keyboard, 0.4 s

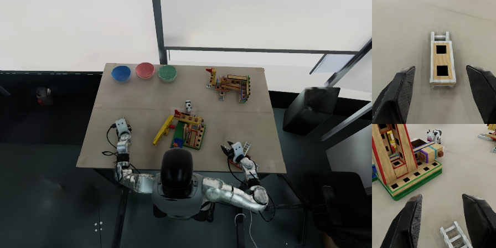R 233 1012 427, -51 31 80, 84 0 53, 41. L -352 1083 572, -34 51 79, 92 0 39, 52. Camera 1139, 2 88 48, 100 -2 0

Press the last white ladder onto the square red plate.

R> z3
